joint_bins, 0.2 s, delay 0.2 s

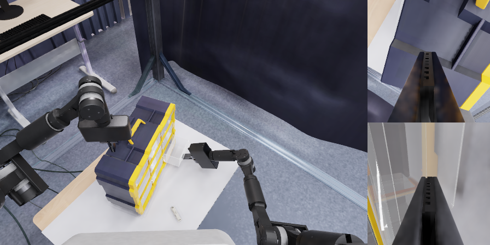R joints -70 96 98 -53 54 65 -7, 629 -73 68, 31 79 -52, -19 -49 -85, 0. L joints -142 -86 148 -102 -53 120 -78, 493 183 365, 0 -1 -100, 2 -100 1, 0. Camera 8 -25 1102, 62 -4 -78, -4 -100 2

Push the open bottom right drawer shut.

132 129 124 135 130 123 128 1 133 123 122 127 134 134 131 0
